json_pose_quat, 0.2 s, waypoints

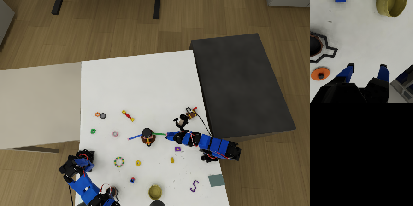R 87 -124 71, 28 56 -78, 49 -78 -38, 36. L -207 129 97, -39 -32 -86, -35 -82 46, 49. Camera -25 -43 894, 33 -1 -94, -8 -100 -1
{"right": {"position": [0.087, -0.124, 0.071], "rotation": [0.254, -0.920, -0.210, -0.211], "gripper": 0.036}, "left": {"position": [-0.207, 0.129, 0.097], "rotation": [0.206, 0.940, -0.222, -0.159], "gripper": 0.049}}

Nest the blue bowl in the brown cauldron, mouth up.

{"right": {"position": [0.076, -0.115, 0.074], "rotation": [0.300, -0.892, -0.238, -0.240], "gripper": 0.026}, "left": {"position": [-0.189, 0.107, 0.098], "rotation": [0.255, 0.932, -0.180, -0.182], "gripper": 0.050}}
